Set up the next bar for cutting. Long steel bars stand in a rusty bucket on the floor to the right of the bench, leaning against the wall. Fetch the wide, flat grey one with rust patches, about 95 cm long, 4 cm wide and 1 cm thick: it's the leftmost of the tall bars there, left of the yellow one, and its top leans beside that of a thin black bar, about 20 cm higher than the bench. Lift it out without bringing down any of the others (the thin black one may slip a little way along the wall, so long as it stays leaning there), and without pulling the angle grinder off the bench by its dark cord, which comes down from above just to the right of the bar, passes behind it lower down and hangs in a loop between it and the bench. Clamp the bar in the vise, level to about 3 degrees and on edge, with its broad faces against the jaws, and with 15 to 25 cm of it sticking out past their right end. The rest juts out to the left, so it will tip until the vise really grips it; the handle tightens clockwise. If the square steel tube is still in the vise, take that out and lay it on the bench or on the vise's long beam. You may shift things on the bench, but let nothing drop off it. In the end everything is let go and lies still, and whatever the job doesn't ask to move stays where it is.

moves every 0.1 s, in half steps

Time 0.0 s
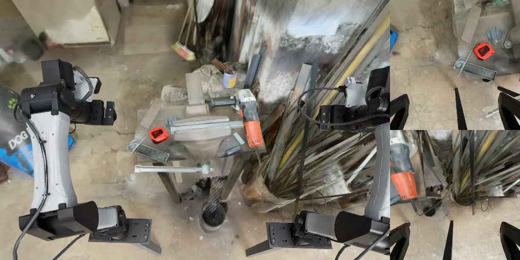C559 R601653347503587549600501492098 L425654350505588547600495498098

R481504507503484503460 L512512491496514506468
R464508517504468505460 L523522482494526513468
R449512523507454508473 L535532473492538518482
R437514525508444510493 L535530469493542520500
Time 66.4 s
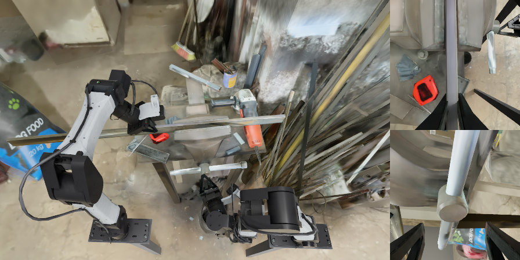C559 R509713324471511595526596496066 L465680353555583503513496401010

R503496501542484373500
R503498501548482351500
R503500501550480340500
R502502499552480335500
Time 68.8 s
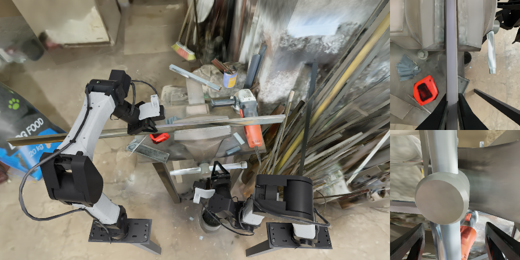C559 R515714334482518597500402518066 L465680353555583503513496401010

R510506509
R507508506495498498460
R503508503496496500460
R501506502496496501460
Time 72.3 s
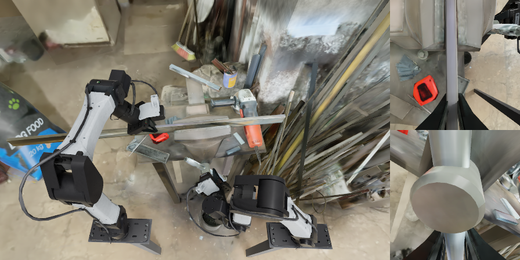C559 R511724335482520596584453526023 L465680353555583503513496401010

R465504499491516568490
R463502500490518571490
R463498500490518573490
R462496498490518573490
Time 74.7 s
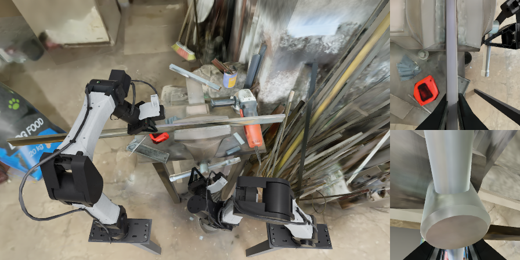C559 R499717335477519595537592491023 L465680354555583504513496401010

R484448498489500580490
R487446499491502579490
R491444499491504579490
R496442500491506579490
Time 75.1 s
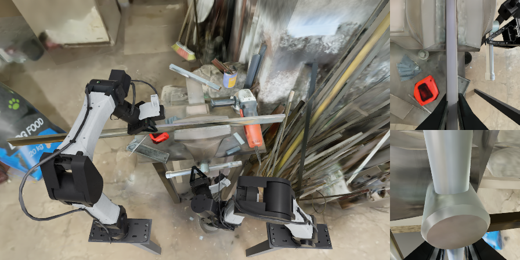C559 R499715335473517595510598486023 L465680354555583504513496401010

R496448500495504562490
R496454500497504546490
R496458501500504532540
R498460501500502528540
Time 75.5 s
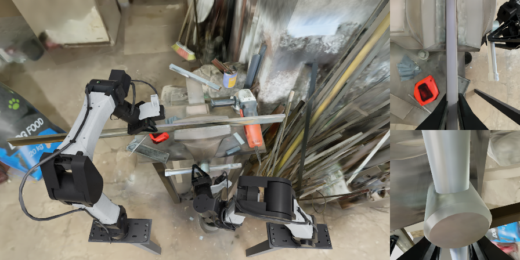C559 R499712335472513595488598483046 L465680354555583504513496401010

R498464501501502519535
R501494497502500495505
R499496498503498490500
R500498500502498488500
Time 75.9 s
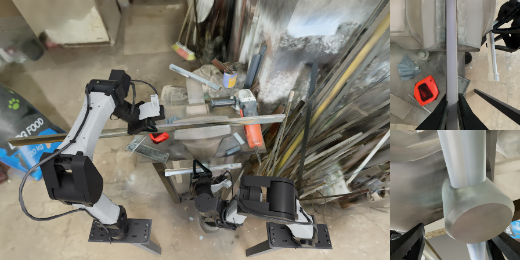C559 R499710335472511595480597483066 L465680354555583504513496401010

R500498500502498488500
R500498500503500490500
R517508483507498480500
R533514470509498473500
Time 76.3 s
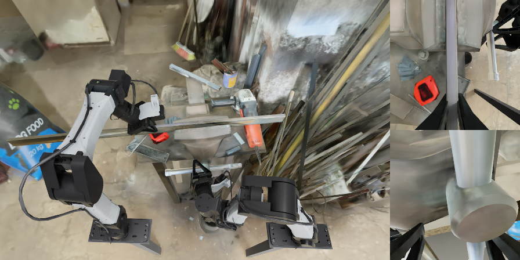C559 R500709334471511595486598484066 L465680354555583504513496401010

R543520461511498468500
R532520472507498474500
R528530478506500472500
R527536483504500468500
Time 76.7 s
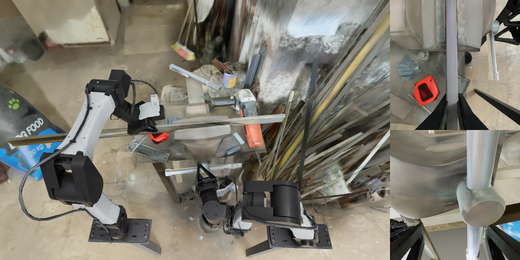C559 R504707330471508595491599489066 L465680354555583504513496401010

R530540479504500466500
R531544481504500466500
R526542483503500469500
R522542485503498469500
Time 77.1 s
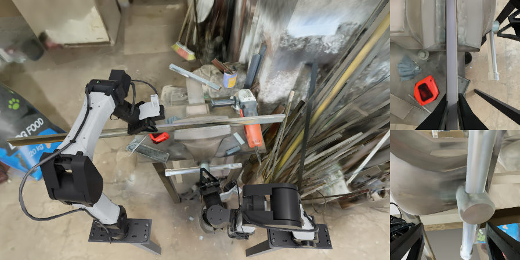C559 R507707327471507596497600492066 L465680354555583504513496401010

R522544485501498470500
R525546486502498467500
R521546487501498470500
R516542491500498474500
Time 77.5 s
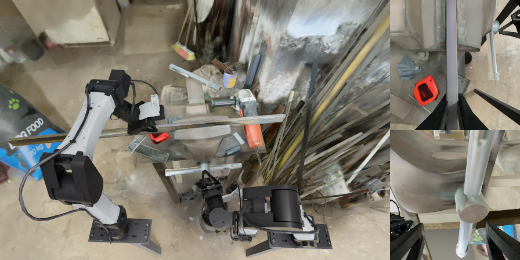C559 R508708325471507596502600493066 L465680354555583504513496401010

R510542494499498477500
R509544496499498477500
R509544496498498475500
R509546496498498475500
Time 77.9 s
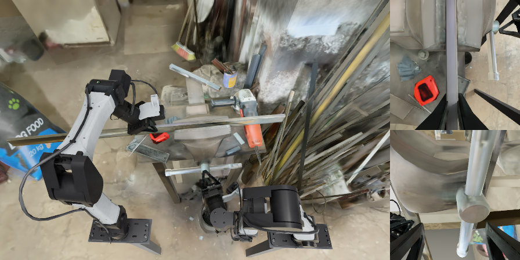C559 R509708325471507596503600494066 L465680354555583504513496401010

R509544496497498477500
R507538497498498479500
R504522499497500488500
R501510497
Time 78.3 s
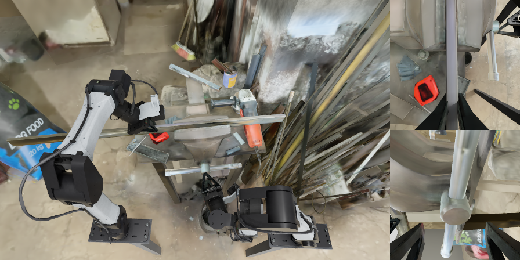C559 R510713325472510595513599493066 L465680354555583504513496401010

hold
hold
R498496501
R498494501
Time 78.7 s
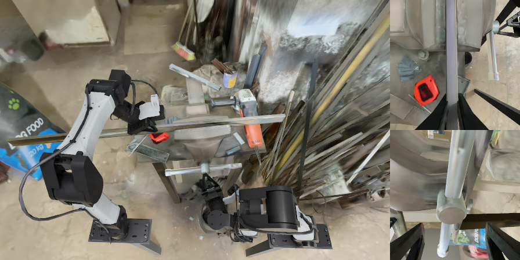C559 R510714325472511595514599492066 L465680354555583504513496401010

R498494501
R498494501
R498494501
R498494501
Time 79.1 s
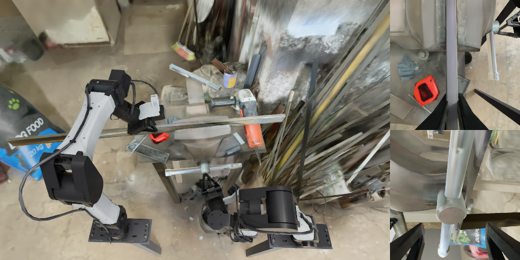C559 R510714325472511595513599492066 L465680354555583504513496401010

R498494501
R498494501
R498494501515494457500
R498494501529488411500
R498496501542484373500
R498496501549482353500
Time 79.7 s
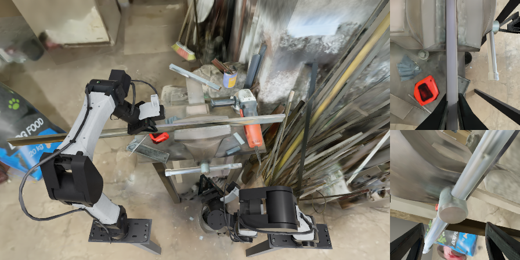C559 R509713324472511595550587505066 L465680354555583504513496401010

R498496501552482344500
R498496501552480339500
R498498501553480337500
R500498500554480334500
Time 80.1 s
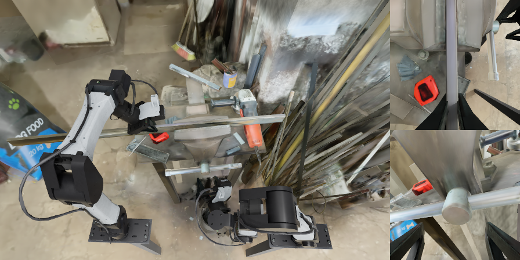C559 R507712324470510595593525527066 L465680354555583504513496401010

R500498500554480334500
R498498501554480334500
R500498500552480335500
R500498500553480337500
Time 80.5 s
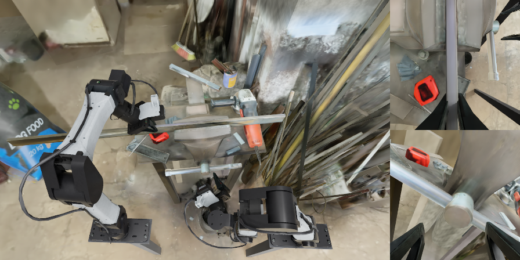C559 R506713323469511595577445532066 L465680354555583504513496401010

R498498501553480337500
R498496501553480337500
R515498522534490376500
R529498536517500420500
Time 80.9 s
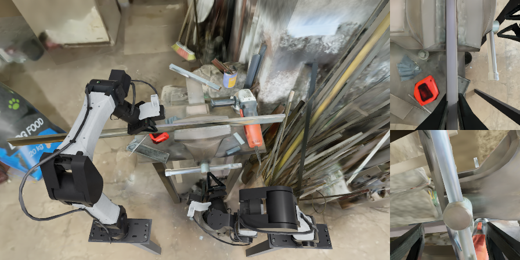C559 R507715324470513595519404519066 L465680354555583504513496401010

R530498537506506457500
R532498537498506475500
R525504531495504483500
R525506529495504487500
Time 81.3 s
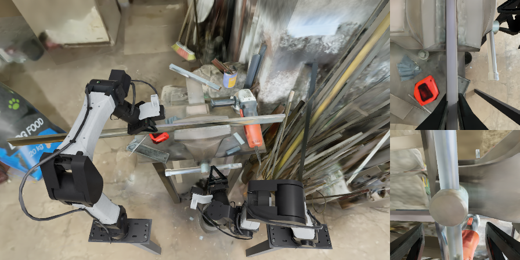C559 R512715330478515596506402517066 L465680354555583504513496401010

R520508524494502490500
R516508519494500491500
R514506514495500493500
R512504514
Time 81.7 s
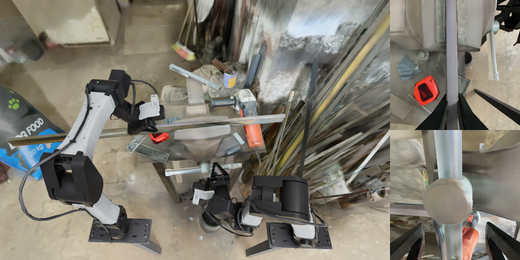C559 R514715333481518597503402519066 L465680354555583504513496401010

R512504514497500497500
R513502516497502497500
R510500513
R505500507497498499460
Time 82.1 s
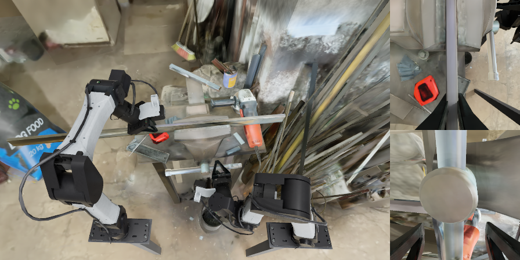C559 R516716335483519597501402519057 L465680354555583504513496401010

R501500504496498501460
R501500502498496501460
R501498502499498503473
R501500502497498503480
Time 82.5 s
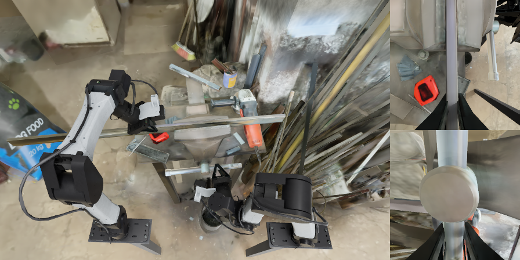C559 R516716335483520597500402520021 L465680354555583504513496401010

R501500502499498503480
R499500503499498503480
R499498503492506544490
R501498502486514583490
